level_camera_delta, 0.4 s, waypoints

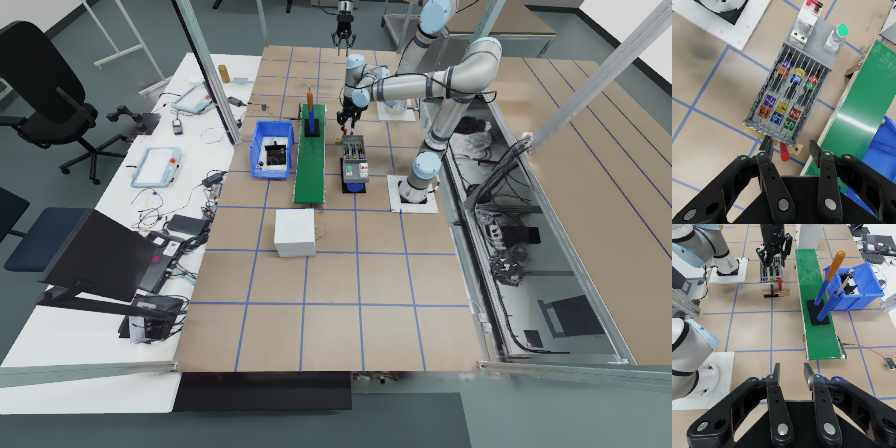R 69 680 1487, -2 88 -47, -100 0 3, 40. L 100 827 1048, -2 99 -13, -87 -9 -49, 59. Camera 1032, 4 87 49, 100 -5 0

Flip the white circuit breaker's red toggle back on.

R500500500500500500499 L502500493499488502501
